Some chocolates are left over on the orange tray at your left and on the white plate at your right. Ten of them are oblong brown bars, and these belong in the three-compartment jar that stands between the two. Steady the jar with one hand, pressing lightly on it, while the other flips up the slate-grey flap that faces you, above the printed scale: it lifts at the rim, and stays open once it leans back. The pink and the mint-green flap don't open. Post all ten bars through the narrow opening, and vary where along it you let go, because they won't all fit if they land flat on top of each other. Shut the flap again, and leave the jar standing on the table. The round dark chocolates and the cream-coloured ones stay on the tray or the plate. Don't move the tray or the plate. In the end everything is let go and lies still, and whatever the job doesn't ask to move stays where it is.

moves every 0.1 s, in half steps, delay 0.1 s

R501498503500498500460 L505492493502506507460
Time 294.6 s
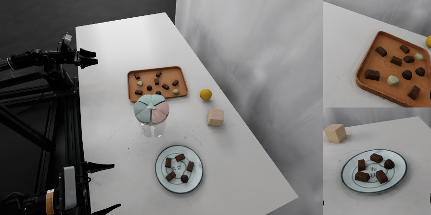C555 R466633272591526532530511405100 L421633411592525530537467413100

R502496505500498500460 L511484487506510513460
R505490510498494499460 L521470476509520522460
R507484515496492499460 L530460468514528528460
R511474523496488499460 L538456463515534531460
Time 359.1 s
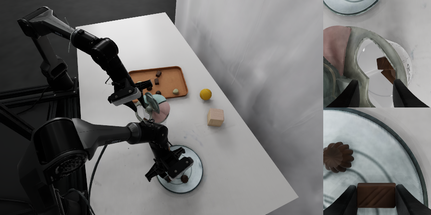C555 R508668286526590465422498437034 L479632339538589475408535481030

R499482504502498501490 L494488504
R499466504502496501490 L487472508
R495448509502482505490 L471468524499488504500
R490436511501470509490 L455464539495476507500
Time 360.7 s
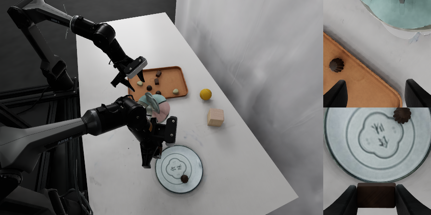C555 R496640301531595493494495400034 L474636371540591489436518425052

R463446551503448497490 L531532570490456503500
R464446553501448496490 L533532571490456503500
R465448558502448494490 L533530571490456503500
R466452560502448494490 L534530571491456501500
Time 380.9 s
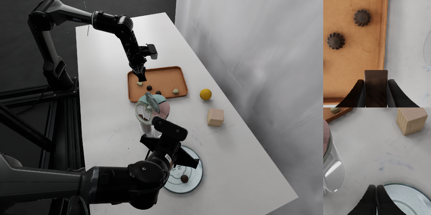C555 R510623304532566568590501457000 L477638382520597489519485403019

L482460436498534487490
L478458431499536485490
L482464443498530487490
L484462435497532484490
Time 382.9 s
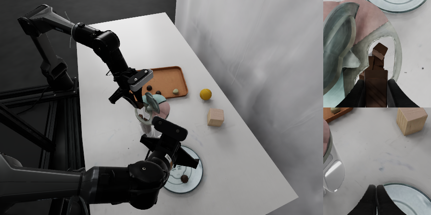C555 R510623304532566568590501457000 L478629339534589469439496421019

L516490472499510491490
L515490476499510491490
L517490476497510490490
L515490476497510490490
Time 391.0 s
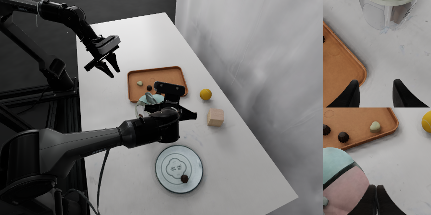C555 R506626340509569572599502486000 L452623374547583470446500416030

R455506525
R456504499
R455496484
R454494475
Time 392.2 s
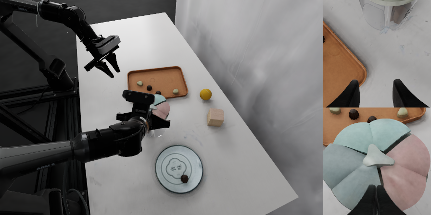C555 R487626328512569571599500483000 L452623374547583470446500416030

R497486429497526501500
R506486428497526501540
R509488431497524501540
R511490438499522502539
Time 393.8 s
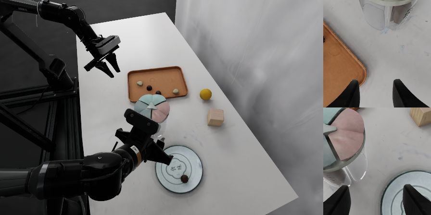C555 R494619304534569564588501453048 L452623374547583470446500416030

R493502495
R493502495
R493502495
R492502497
R494504498
R496504499
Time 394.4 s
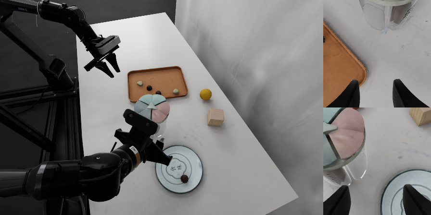C555 R493619304534569564588500453048 L452623374547583470446500416030

hold
hold
hold
hold
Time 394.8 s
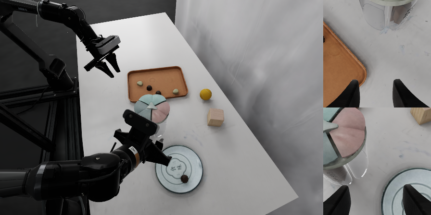C555 R493619304534569564588501453048 L452623374547583470446500416030

hold
hold
hold
hold
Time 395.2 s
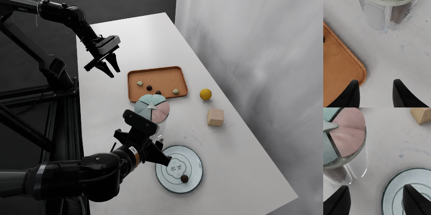C555 R493619304534569564588501453048 L452623374547583470446500416030

hold
hold
hold
hold
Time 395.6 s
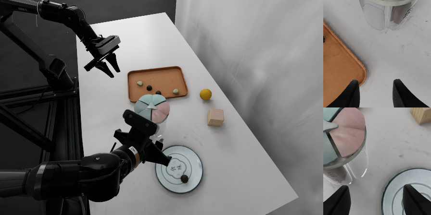C555 R493619304534569564588501453048 L452623374547583470446500416030

hold
hold
hold
hold
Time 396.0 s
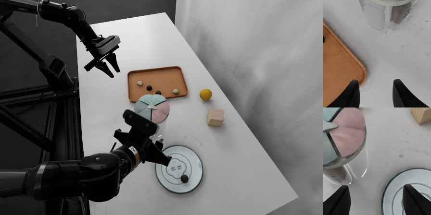C555 R493619304534569564588501453048 L452623374547583470446500416030

done
